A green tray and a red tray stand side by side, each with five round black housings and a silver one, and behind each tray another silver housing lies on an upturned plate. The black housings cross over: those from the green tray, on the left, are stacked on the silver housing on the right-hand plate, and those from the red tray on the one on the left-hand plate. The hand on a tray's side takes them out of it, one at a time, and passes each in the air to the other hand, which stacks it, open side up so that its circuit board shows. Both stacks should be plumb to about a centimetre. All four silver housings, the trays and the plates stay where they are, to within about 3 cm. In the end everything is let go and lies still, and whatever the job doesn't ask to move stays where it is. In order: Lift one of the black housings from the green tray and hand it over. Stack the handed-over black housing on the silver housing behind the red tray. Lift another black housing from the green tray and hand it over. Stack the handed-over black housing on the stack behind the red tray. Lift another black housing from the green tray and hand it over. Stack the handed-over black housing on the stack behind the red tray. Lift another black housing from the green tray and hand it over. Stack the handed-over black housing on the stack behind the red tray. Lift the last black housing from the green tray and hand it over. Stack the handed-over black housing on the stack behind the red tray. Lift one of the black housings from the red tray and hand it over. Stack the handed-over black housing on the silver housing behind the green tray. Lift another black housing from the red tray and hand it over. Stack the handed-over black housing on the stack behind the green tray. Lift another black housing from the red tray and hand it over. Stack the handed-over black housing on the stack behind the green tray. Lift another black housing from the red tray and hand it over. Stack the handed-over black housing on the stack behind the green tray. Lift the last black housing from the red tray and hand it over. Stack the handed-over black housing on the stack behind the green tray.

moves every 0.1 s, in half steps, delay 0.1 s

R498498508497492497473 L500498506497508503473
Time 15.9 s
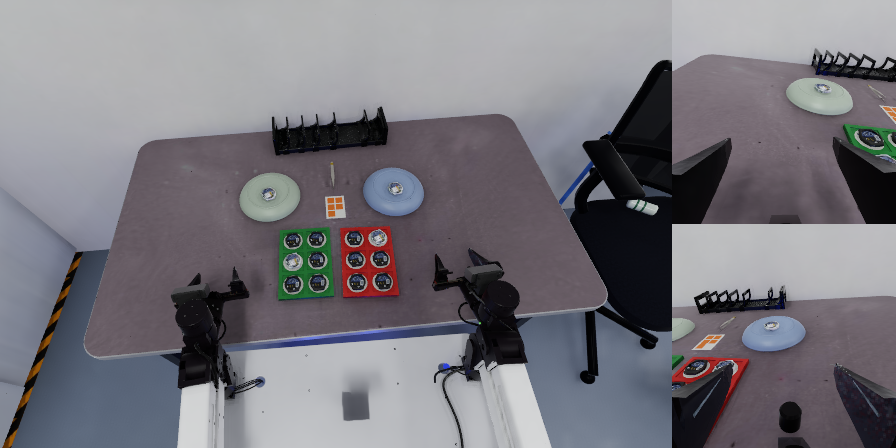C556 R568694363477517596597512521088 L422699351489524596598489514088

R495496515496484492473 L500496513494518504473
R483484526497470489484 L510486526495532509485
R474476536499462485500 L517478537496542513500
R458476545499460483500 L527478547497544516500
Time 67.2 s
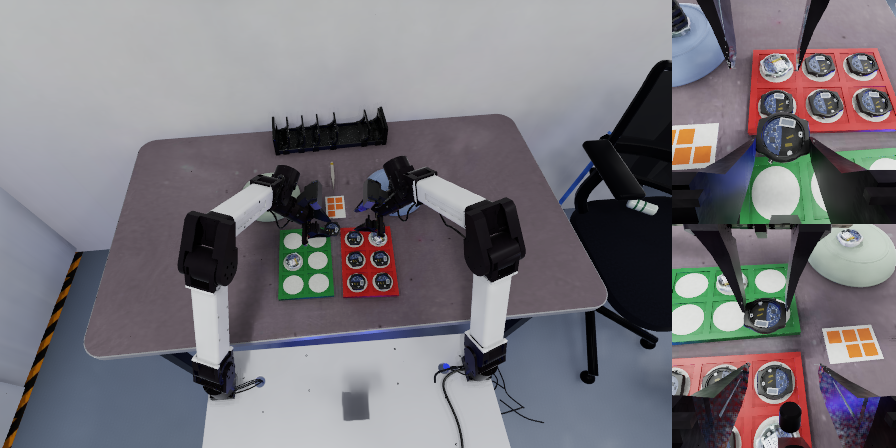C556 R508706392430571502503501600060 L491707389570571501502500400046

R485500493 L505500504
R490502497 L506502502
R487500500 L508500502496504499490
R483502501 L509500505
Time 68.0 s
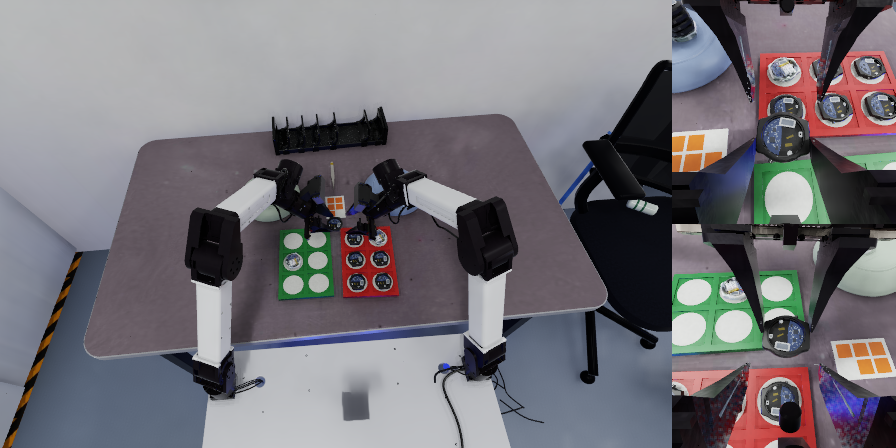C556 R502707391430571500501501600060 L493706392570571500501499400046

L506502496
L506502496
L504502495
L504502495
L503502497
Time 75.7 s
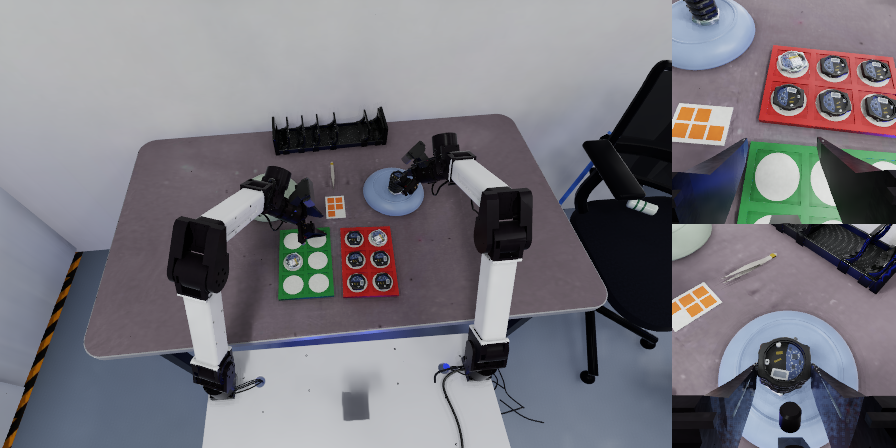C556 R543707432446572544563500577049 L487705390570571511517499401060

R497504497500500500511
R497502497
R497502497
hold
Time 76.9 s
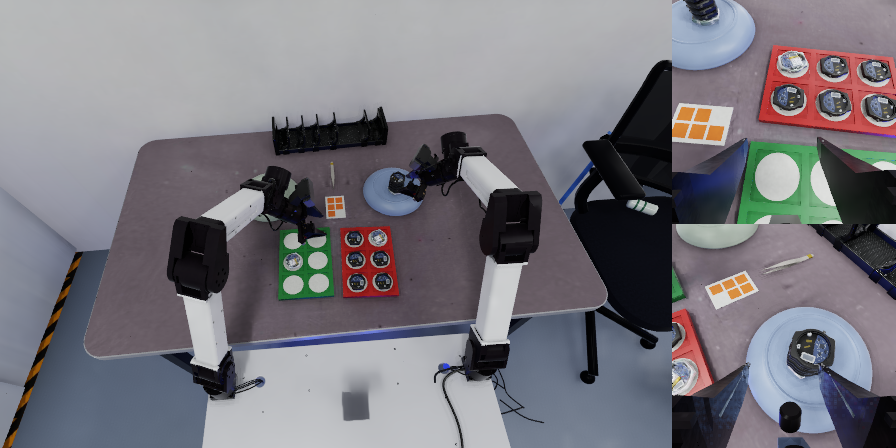C556 R544703421437572530544501590060 L487705390570571511517499401060

R483498421499470502500
R478498424501470503500
R475504421501468503500
R475506422501468503500
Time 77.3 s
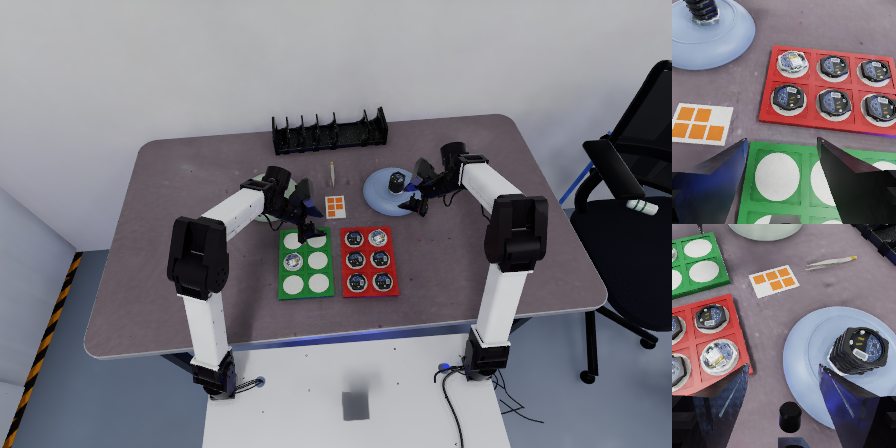C556 R541704406433572518527501596060 L487705390570571511517499401060

R474508424501470503500
R472510424499470502500
R471510426499470502500
R472512424499470502500
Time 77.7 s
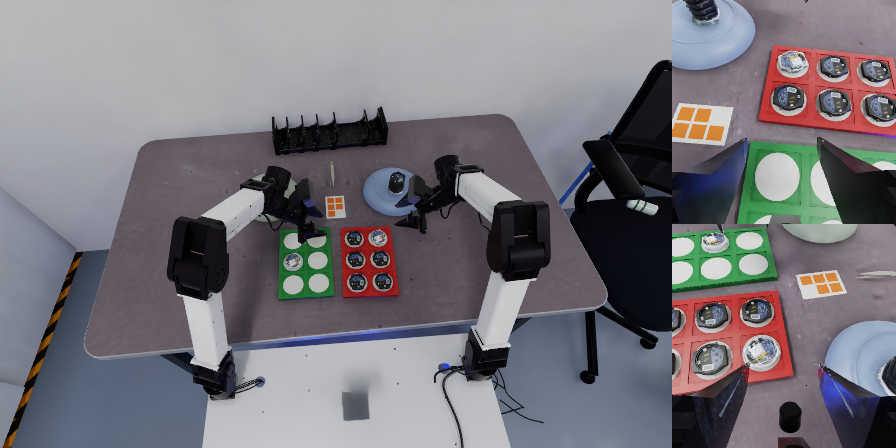C556 R536706393430572506509500600060 L487705390570571511517499401060

R472516424499470502500
R473516428499472504500
R483508455499482504500
R484508463501486503500
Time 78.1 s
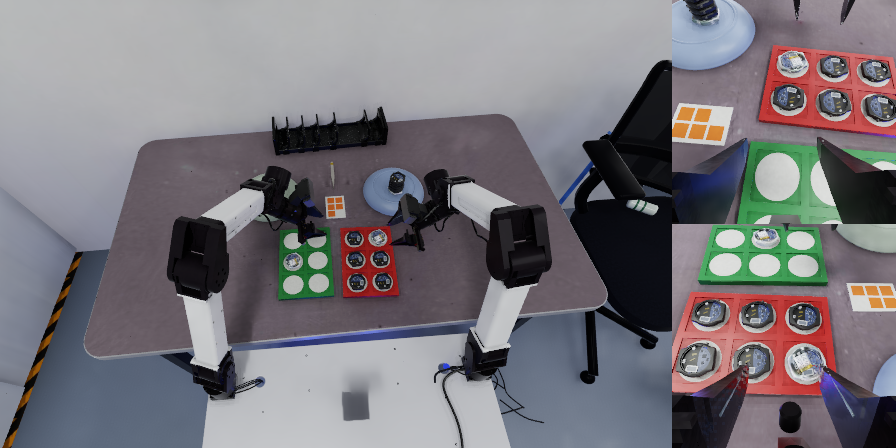C556 R532710381430571495493500600060 L487705390570571511517499401060

R485510462501488503500
R483512461499490502500
R486510470499492502500
R489508475499492502500
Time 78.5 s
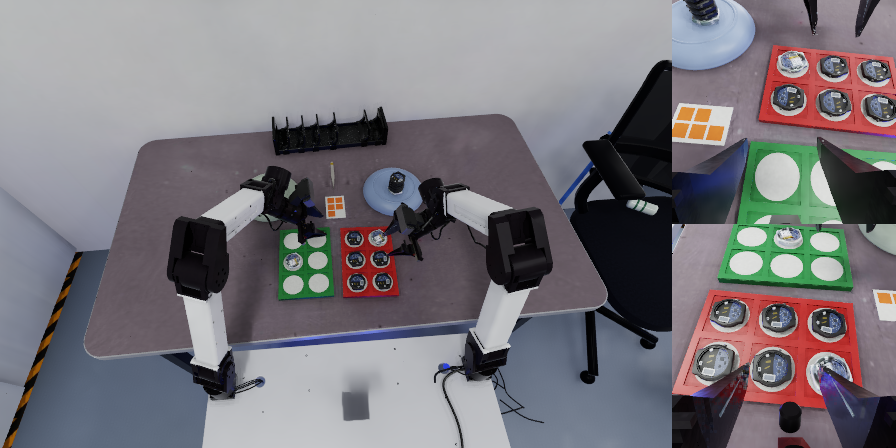C556 R529713375431571491487500599060 L487705390570571511517499401060

R495502484
R497504491
R498508493
R498512493
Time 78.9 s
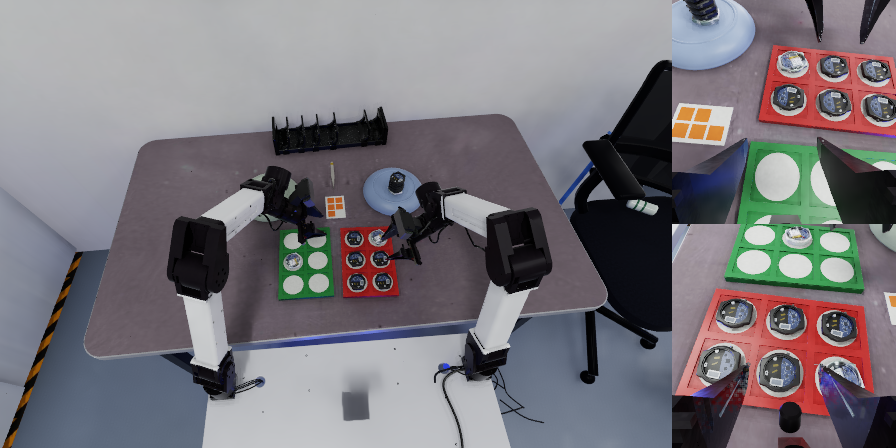C556 R528714374431571490485500599060 L487705390570571511517499401060

R498514493
R498516493
R497512495
R497506495
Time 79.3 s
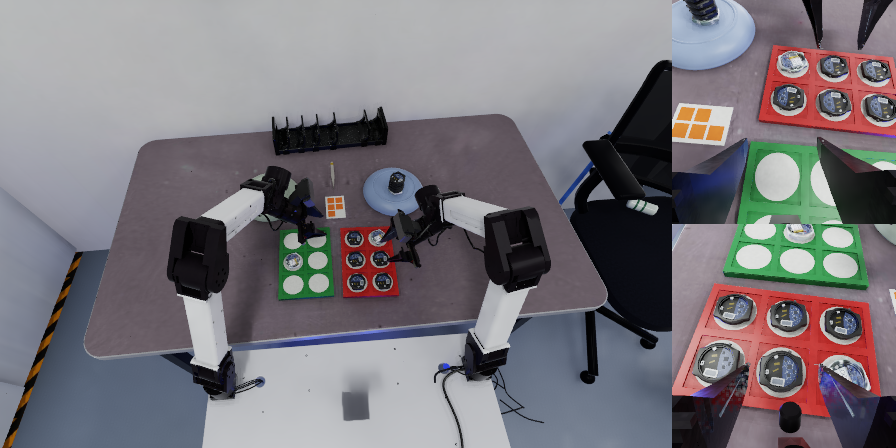C556 R528717373431571490485499599060 L487705390570571511517499401060

R499500496
R500500494
R500500494
R500500494
R500500494
R499500496
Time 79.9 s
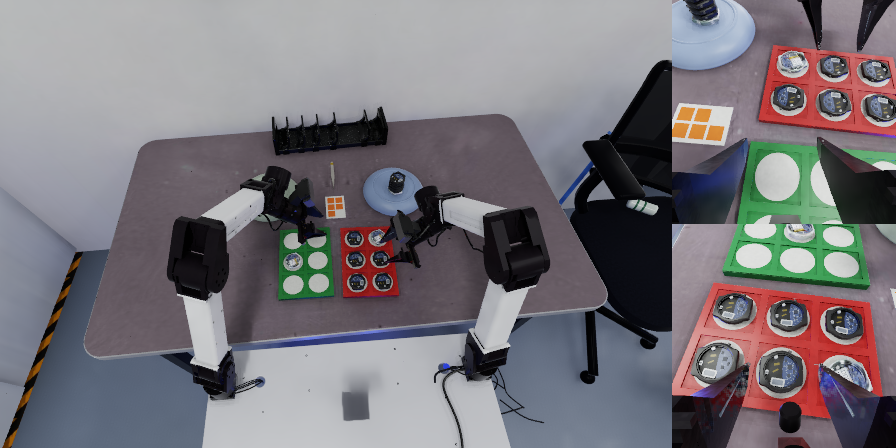C556 R528717373430571490485500599060 L487705390570571511517499401060

hold
hold
hold
R502510501
R502522501
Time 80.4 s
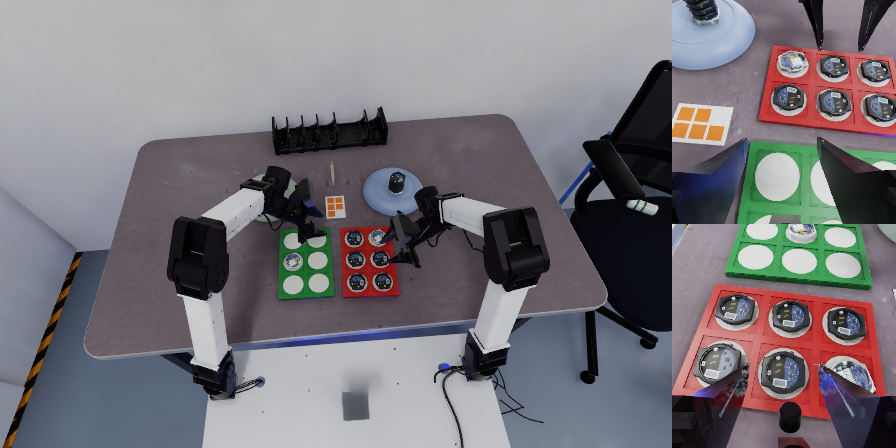C556 R528717373430571489485500599060 L487705390570571511517499401060

R501530503502498501500
R501530504504496501500
R501524504504496501500
R501516504502496501500
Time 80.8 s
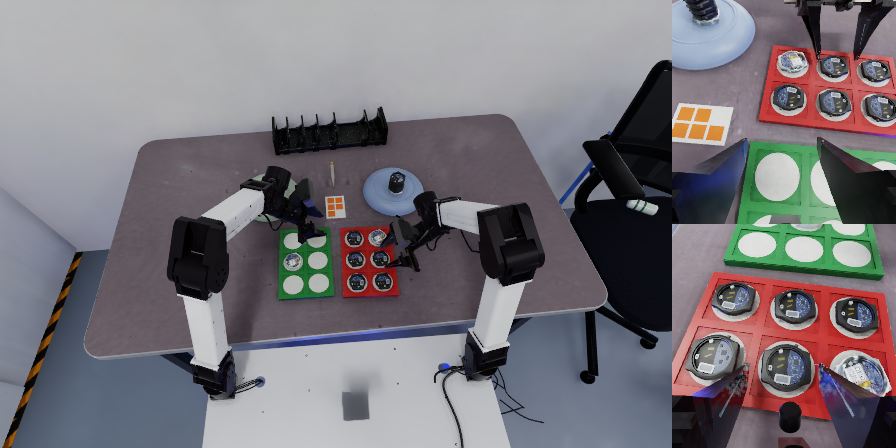C556 R528723372430571487483501599060 L487705390570571511517499401060

R501508504
R501504504
R501502504502500501472
R501502504503500499472
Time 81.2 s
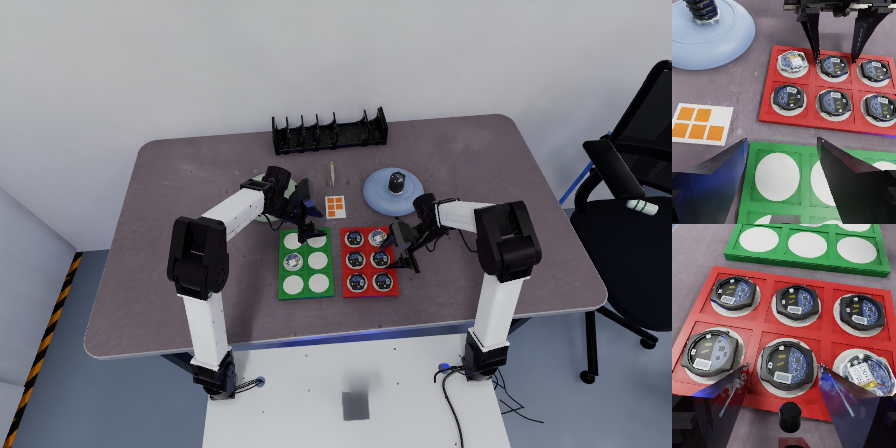C556 R528724372430570486482501598049 L487705390570571511517499401060

R503502505503500499484
R503502505503500499488
R501502504503500499488
R501502504501500498488
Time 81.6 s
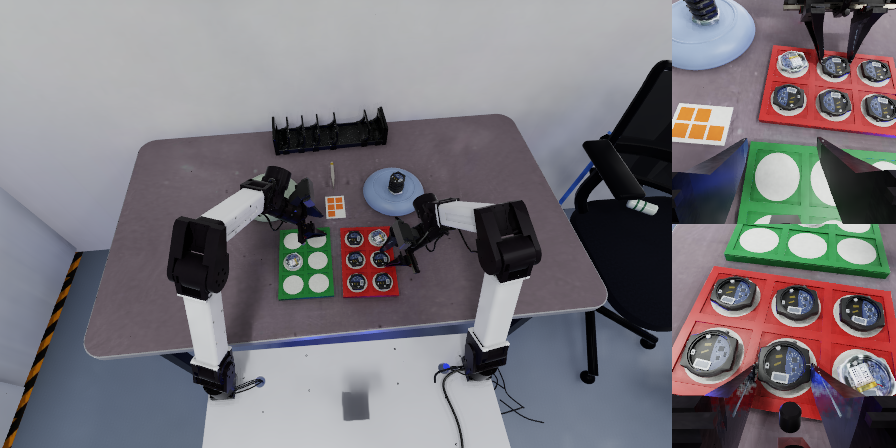C556 R528724372430570486481500598046 L487705390570571511517499401060

R498490506
R496478507
R477460512
R460448519500502500490
R446452525
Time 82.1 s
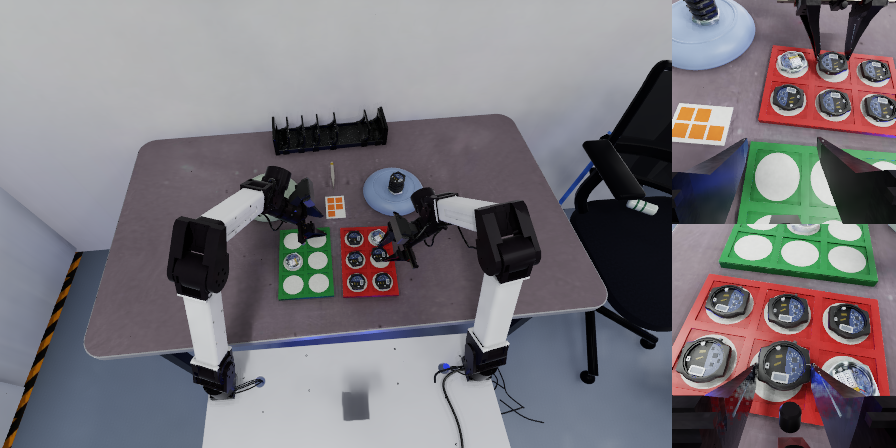C556 R524719376430571488481499598046 L487705390570571511517499401060

R443460528
R445468526496504499490
R446476525494504498490
R438478528494504498490
